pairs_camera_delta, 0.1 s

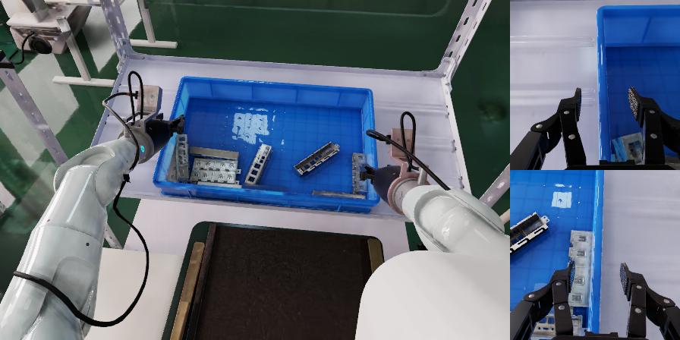R 289 -6 882, 7 -21 97, 100 7 -6, 50. L -217 -138 971, 9 -39 92, 99 8 -6, 50. Camera 1062, 0 -63 -78

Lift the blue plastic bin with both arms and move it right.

R: position x=-1 y=+4 z=+7 rotation rx=+0.0 ry=-0.1 rz=+0.1 grip=-1 | L: position x=+0 y=+5 z=+8 rotation rx=-0.2 ry=+0.1 rz=-0.1 grip=-1
